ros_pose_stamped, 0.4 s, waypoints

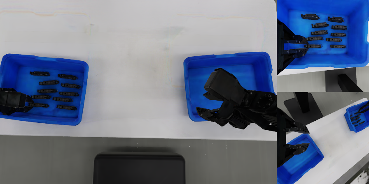R 361 -185 217, 17 29 -94, 87 -50 0, 40. L 366 428 19, -1 -22 -98, -100 7 0, 14. Camera 300 8 851, 14 0 -99, 2 -100 0
right_pose: {position: {x: 0.3614, y: -0.1855, z: 0.2174}, orientation: {x: -0.854, y: -0.492, z: -0.147, w: 0.086}}
right_gripper: {position: 0.0396}
left_pose: {position: {x: 0.3664, y: 0.4275, z: 0.0190}, orientation: {x: 0.679, y: -0.726, z: 0.075, w: 0.080}}
left_gripper: {position: 0.0142}

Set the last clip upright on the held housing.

right_pose: {position: {x: 0.3613, y: -0.1853, z: 0.2172}, orientation: {x: -0.854, y: -0.492, z: -0.147, w: 0.086}}
right_gripper: {position: 0.0397}
left_pose: {position: {x: 0.3665, y: 0.4229, z: 0.0190}, orientation: {x: 0.681, y: -0.731, z: 0.032, w: 0.033}}
left_gripper: {position: 0.0135}
